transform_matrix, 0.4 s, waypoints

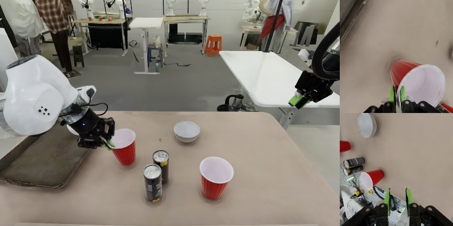R 454 -447 251, -9 53 -84, 14 -83 -54, 30. L 395 167 115, 20 -35 -91, 46 -79 40, 8. Camera -90 -35 569, 83 0 -55, 0 -100 1
right matrix: 0.986 0.136 -0.093 0.454 0.165 -0.829 0.534 -0.447 -0.004 -0.542 -0.840 0.251; gripper: 0.030
left matrix: 0.866 0.457 0.203 0.395 0.500 -0.792 -0.349 0.167 0.001 0.404 -0.915 0.115; gripper: 0.008

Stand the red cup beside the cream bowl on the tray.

right matrix: 0.986 0.137 -0.094 0.454 0.166 -0.830 0.533 -0.447 -0.005 -0.541 -0.841 0.251
left matrix: 0.865 0.472 0.169 0.395 0.501 -0.815 -0.291 0.168 0.000 0.337 -0.942 0.150
